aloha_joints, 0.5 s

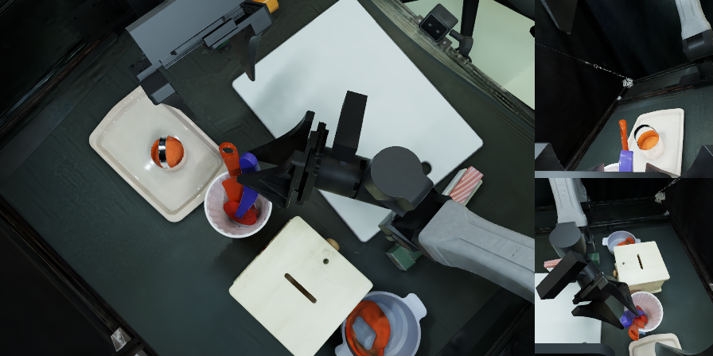R joints -1 75 87 -52 1 0, 66 -123 299, 16 75 -64, 98 -20 0, 73. L joints -8 112 54 56 -25 29, 92 -62 144, 42 -90 -3, -79 -35 -50, 44. Camera 149 20 757, -10 -9 -99, -66 75 0
[-0.142, 1.963, 0.945, 0.982, -0.438, 0.508, 0.60, -0.015, 1.312, 1.522, -0.899, 0.013, 0.006, 0.99]

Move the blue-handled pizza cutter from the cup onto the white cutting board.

[-0.142, 1.963, 0.951, 0.976, -0.445, 0.508, 0.33, -0.015, 1.312, 1.522, -0.899, 0.013, 0.006, 0.99]
